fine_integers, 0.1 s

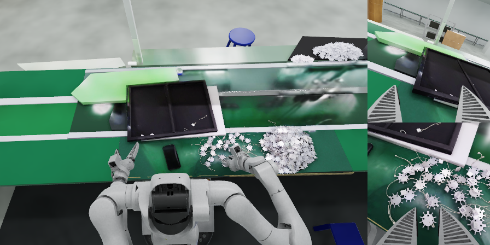R 285 -310 76, 45 22 -86, 45 -89 1, 42. L 350 264 151, 92 2 -38, 15 -94 31, 119. Camera -185 -37 1273, 52 -2 -85, -4 -100 0
28456,-30988,7612,-28477,-6730,-7741,4169,34986,26398,15089,24367,4403,16322,11902

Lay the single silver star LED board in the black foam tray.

28159,-31094,6830,-28436,-6822,-7669,4287,34986,26398,15089,24367,4403,16322,11882
